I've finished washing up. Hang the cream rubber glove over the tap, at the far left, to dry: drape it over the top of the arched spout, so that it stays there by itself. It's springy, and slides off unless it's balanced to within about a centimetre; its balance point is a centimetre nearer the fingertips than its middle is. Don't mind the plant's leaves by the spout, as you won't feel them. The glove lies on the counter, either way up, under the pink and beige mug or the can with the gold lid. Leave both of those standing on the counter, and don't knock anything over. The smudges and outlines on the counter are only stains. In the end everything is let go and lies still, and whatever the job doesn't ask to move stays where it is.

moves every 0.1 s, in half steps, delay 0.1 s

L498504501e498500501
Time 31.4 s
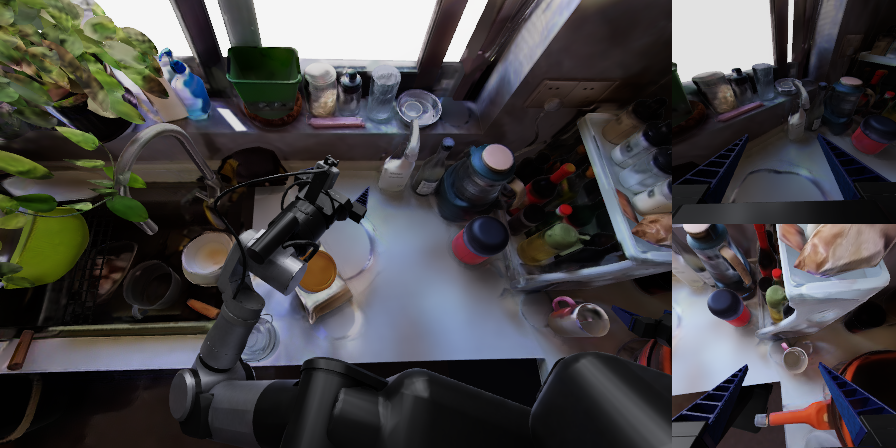C568 R652661270504582556600501491104e663603170 L511663344555528579583498444104e447668236

L494512500494496502500e497496503
L486526502488492507500e494492511
L477536503483488511500e490488517
L466538507481482512500e487484521
L454538508479476513500e486480523
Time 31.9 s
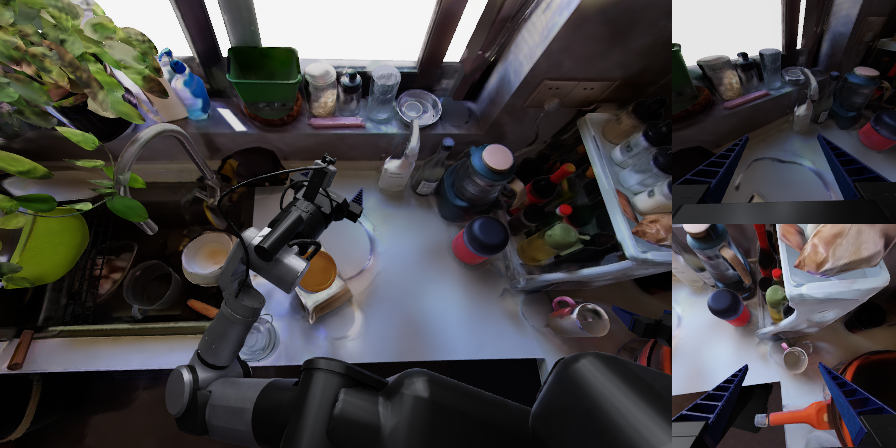C568 R652661270504582556600501491104e663603170 L505670346544540580588498453104e445666238

L439534510480470515500e486478523
L427526511485462515500e485476526
L414514511488456513500e485474526
L407500510494452511500e485472526
L401482510501450508500e485470526
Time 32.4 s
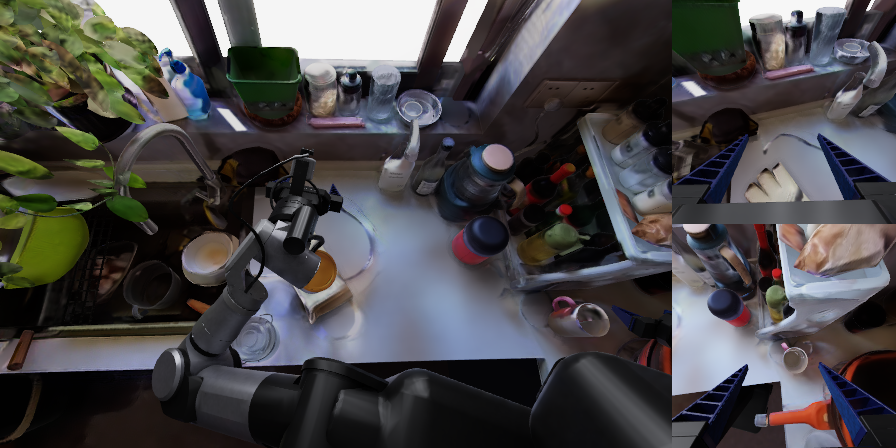C568 R652661270504582556600501491104e663603170 L484675349507554584599504489104e441660245

L403470507507450508500e486470525
L404458503511448506500e489470526
L415450498516452502500e491472525
L425442496520456502500e490474519
L436446492520462502500e494478518
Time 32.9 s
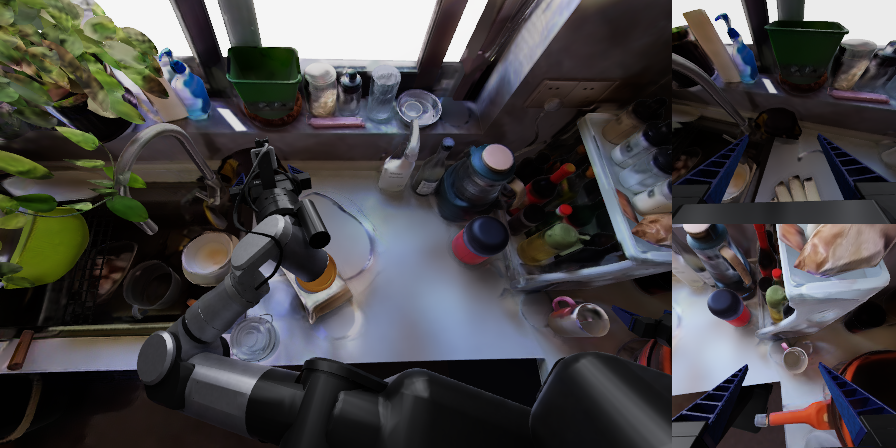C568 R652661270504582556600501491104e663603170 L459664349465544583593505536104e438653250

L451452492520472501500e494482511
L467464492514480498500e496486506
L481480495508488499500e498492505
L493492499504496500500e499496503
hold
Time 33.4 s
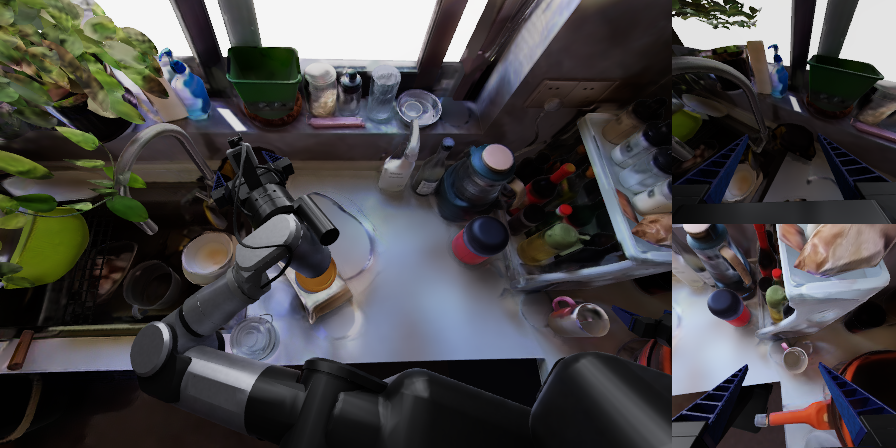C568 R652661270504582556600501491104e663603170 L451656347452535581586500551104e437649252

hold
hold
hold
L502502499e501498502
L510508498497502497500e499494503
L519518499491506495500e498490505
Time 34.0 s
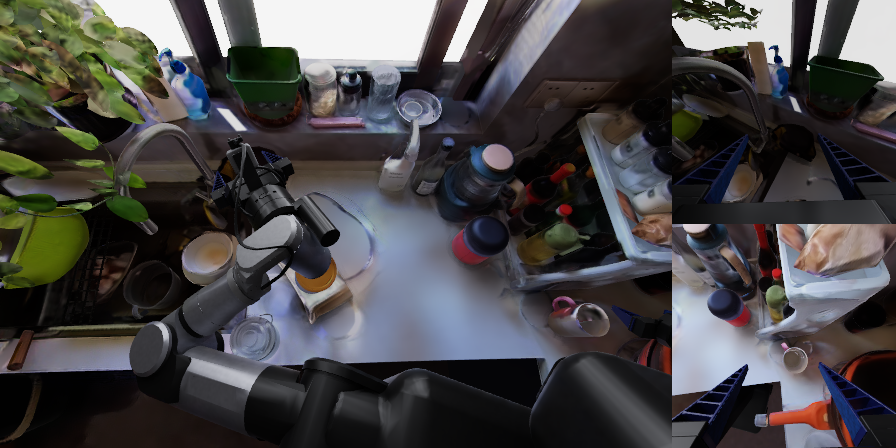C568 R652661270504582556600501491104e663603170 L452657347453536581586500550104e437648253

L528526495486508493500e497486508
L536532492483510490500e495480509
L542536487480512489500e493476509
L547540478476514488500e493474509
L551542471472514485500e494472511
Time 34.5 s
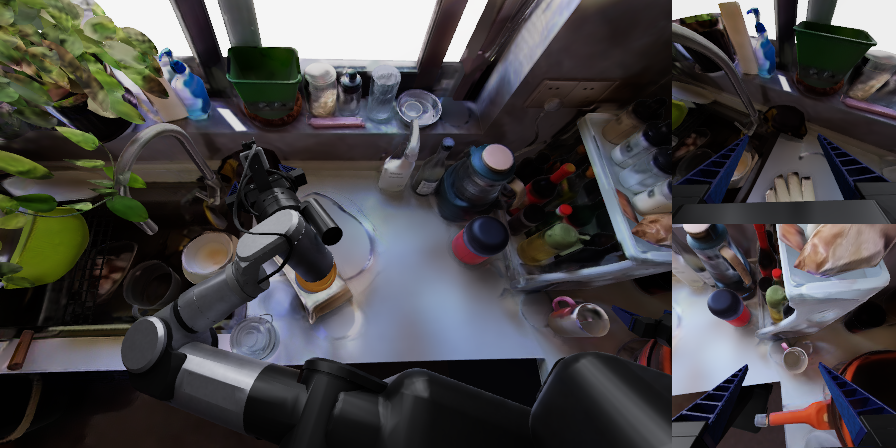C568 R652661270504582556600501491104e663603170 L462667344465554577591500541104e436643254

L554542463472514485500e494468511
L555540456471514486500e494466511
L553542444467512488500e495466513
L550536436465512488500e496464512
L547532429465512488500e496464510
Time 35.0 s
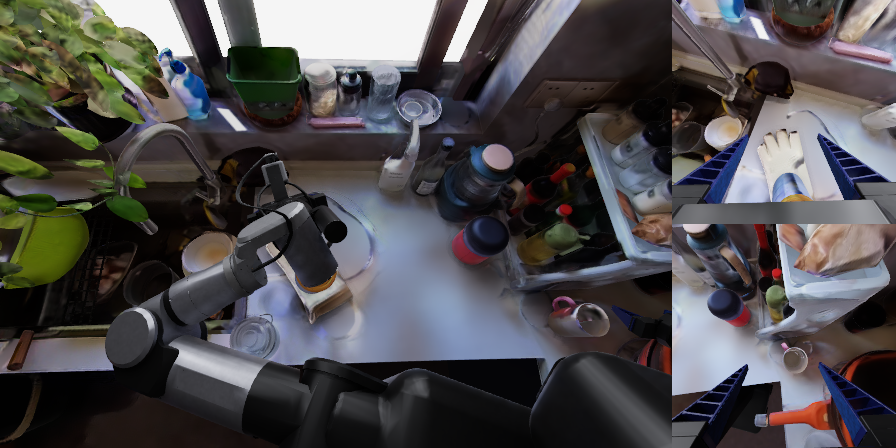C568 R652661270504582556600501491104e663603170 L476679330483579559595499530104e434635257

L541526427466508490500e497466510
L537522422466506490500e499466509
L534516424468506491500e499468507
L527510428472506494500e500472506
L521508431472504496500e500474506
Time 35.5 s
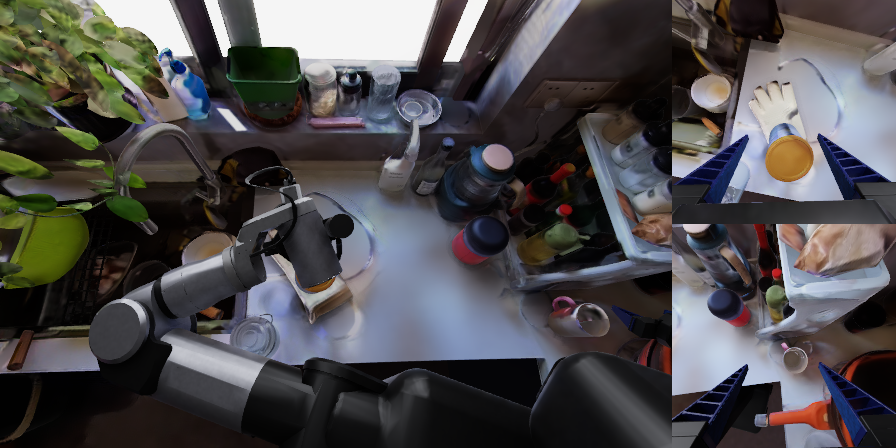C568 R652661270504582556600501491104e663603170 L486685309494594532597498524104e434627259

L518502439477502496500e500476506
L514500451481502497500e502482504
L510498466486502497500e502488504
L505498481493502499500e501492502
L502498495e501496502
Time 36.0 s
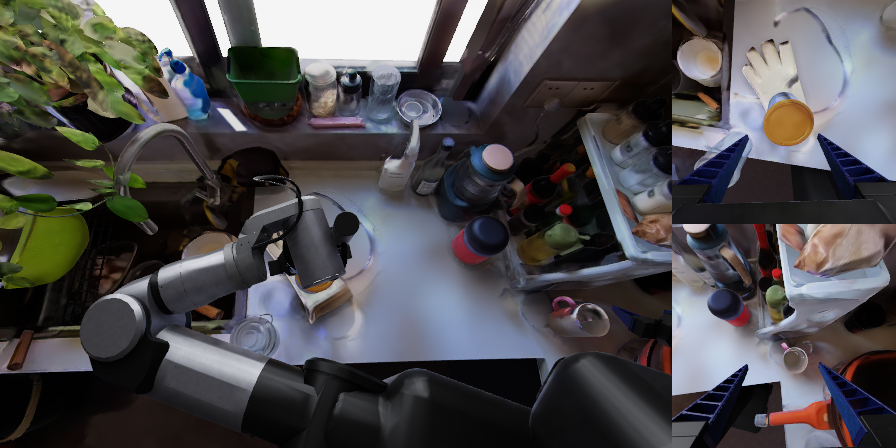C568 R652661270504582556600501491104e663603170 L489685297496598517597500522104e434622261

hold
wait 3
L506514498497498503500
L510526498496498506500
L510534498497500508500
L510536498499500507500e518466529
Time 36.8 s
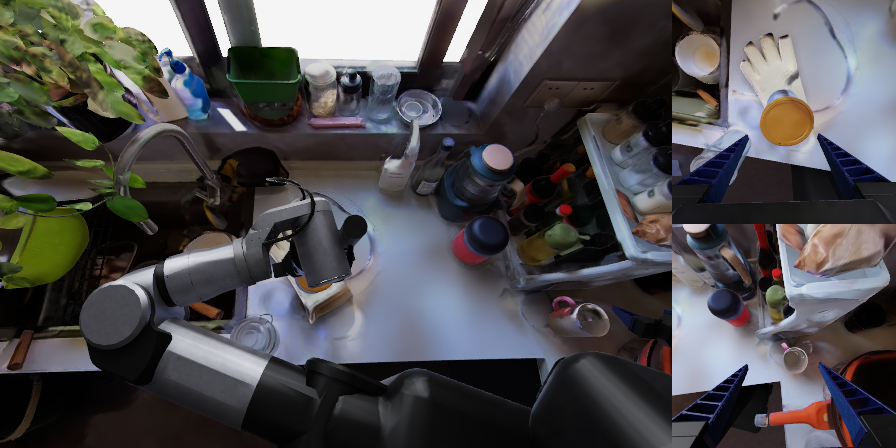C568 R652661270504582556600501491104e663603170 L491690297493599515597503523104e436619264

L504548500e513500521
L497558503499500503500
L497564503
L492564507
L493554505
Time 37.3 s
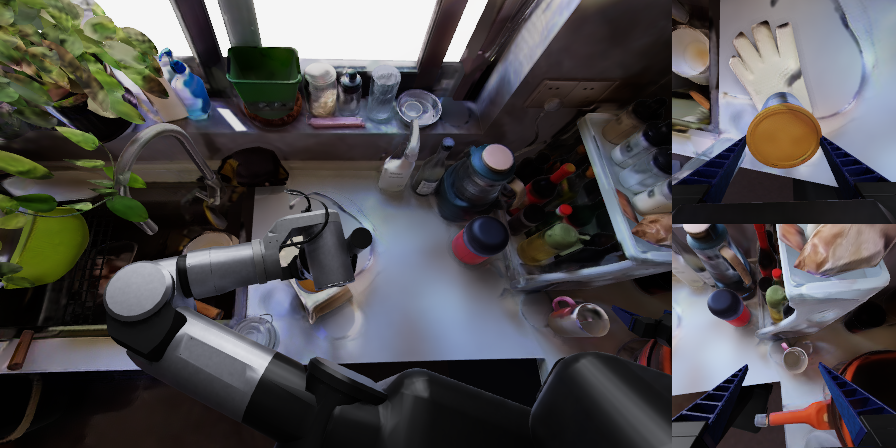C568 R652661270504582556600501491104e663603170 L491704299491598516597505523104e438623267

L494542502
L498522501498500501460
L497508499498500501460
L497502499498502501460
L497502499500500500460
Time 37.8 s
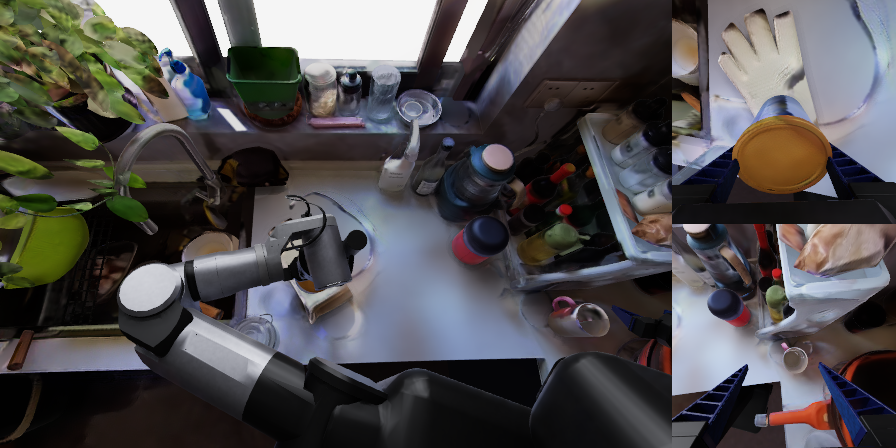C568 R652661270504582556600501491104e663603170 L491709299491599515597505522095e438628267

L498500501501500502460
hold
hold
hold
hold
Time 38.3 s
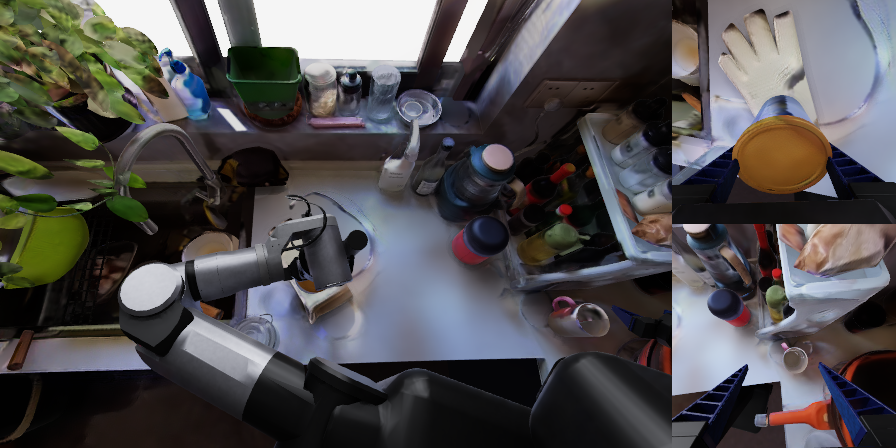C568 R652661270504582556600501491104e663603170 L491709299491598515597506522095e438627267

L500480500
L500462500
L516444513501500497490
L533436523
L565456538500504496490
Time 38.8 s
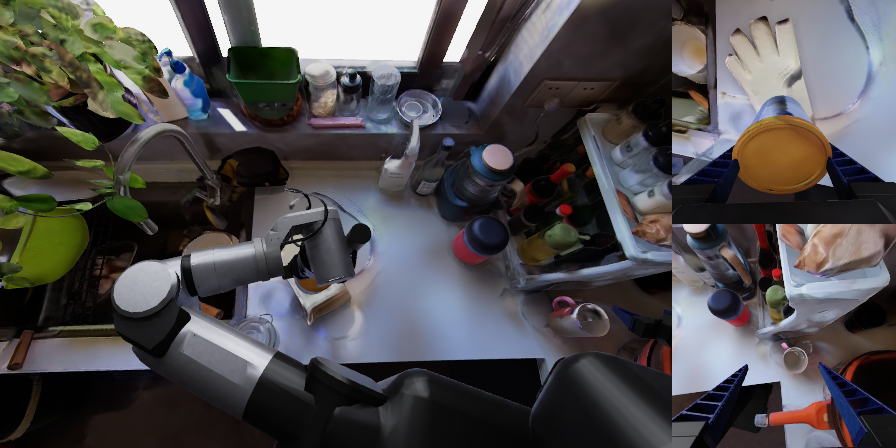C568 R652661270504582556600501491104e663603170 L493700299491599513597506523095e442626272

L594480544498506494490
L612494547495504493490e589540585
L619496553495504493490e598520581
L620498555493506494490
L619498553493506494490
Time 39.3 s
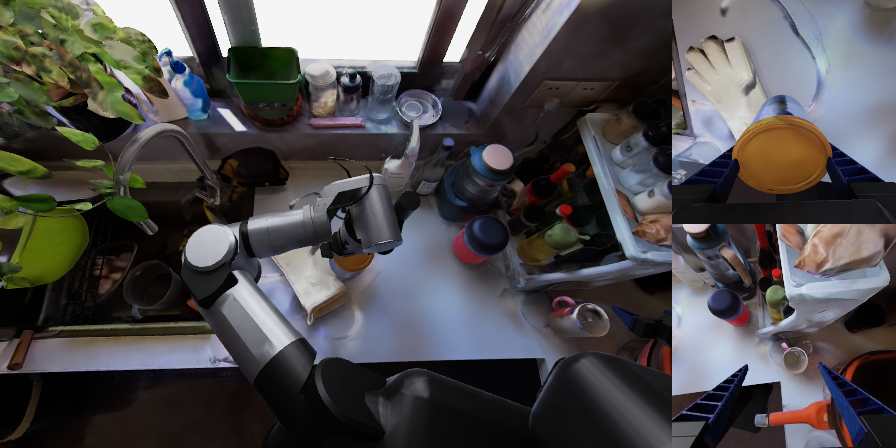C568 R652661270504582556600501491104e663603170 L520698311496600508598503518095e460635288

L598512544495504493490
L580526536498502494490e566492529
L543556521e534494514
L518576512
L503570501
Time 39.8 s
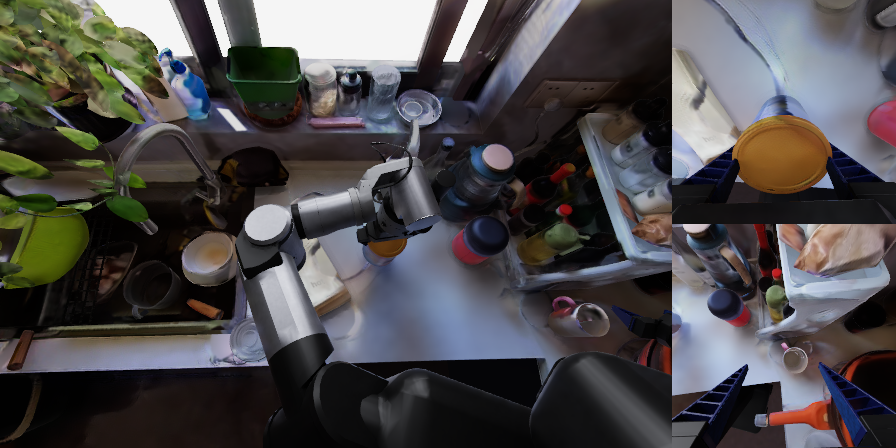C568 R652661270504582556600501491104e663603170 L536709319499600506599500516095e476639295

L503552497
L504530500
L504518498e503494503
L501514497e502492504
L500500500
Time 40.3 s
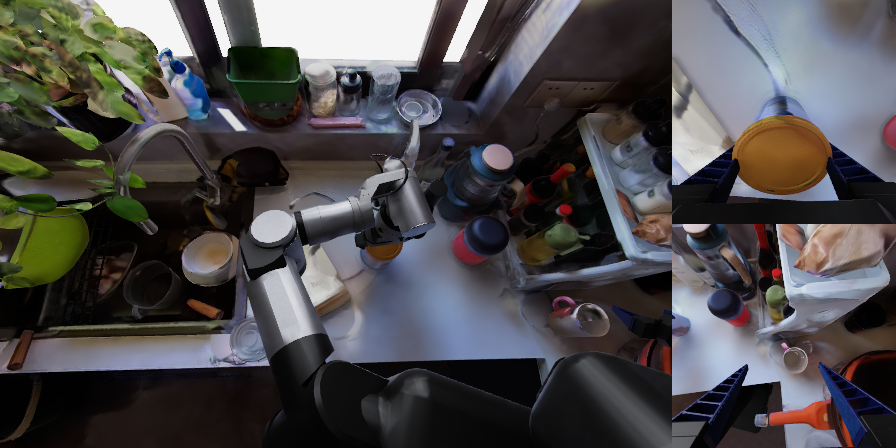C568 R652661270504582556600501491104e663603170 L537715319500600506599499516095e477642294

L500500500
L502492499
L502492499
L503494501
L503496503
